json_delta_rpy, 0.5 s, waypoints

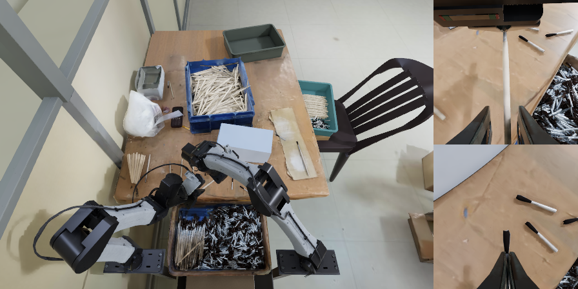R 330 -10 61, 26 -35 -90, -77 -63 2, 4. L 258 82 62, 50 -63 -60, -78 -63 1, 25. Camera -98 -2 952, 54 2 -84, 1 -100 -2

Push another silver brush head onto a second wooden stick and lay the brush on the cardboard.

{"right": {"position": {"x": 27.3, "y": -40.3, "z": 30.9}, "rotation": {"roll": 1.9, "pitch": -2.7, "yaw": 2.2}, "grip": 0.00}, "left": {"position": {"x": 11.9, "y": -0.3, "z": 27.8}, "rotation": {"roll": -1.7, "pitch": -2.2, "yaw": 0.7}}}
